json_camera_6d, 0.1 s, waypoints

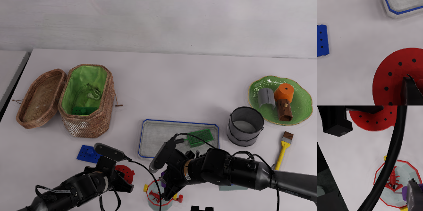R 18 195 834, -48 30 83, 50 -68 54, 10. L -118 205 901, 24 9 97, 91 32 -26, 18. Camera 957, 0 -62 -78
{"right": {"position": [0.018, 0.195, 0.834], "rotation": [-0.719, -0.673, -0.172, 0.505, -0.676, 0.537], "gripper": 0.010}, "left": {"position": [-0.118, 0.205, 0.901], "rotation": [0.327, -0.945, 0.002, 0.913, 0.315, -0.259], "gripper": 0.018}}

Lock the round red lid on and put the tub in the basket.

{"right": {"position": [0.024, 0.204, 0.845], "rotation": [-0.706, -0.680, -0.195, 0.507, -0.678, 0.532], "gripper": 0.000}, "left": {"position": [-0.118, 0.205, 0.901], "rotation": [0.332, -0.943, 0.010, 0.913, 0.318, -0.254], "gripper": 0.000}}
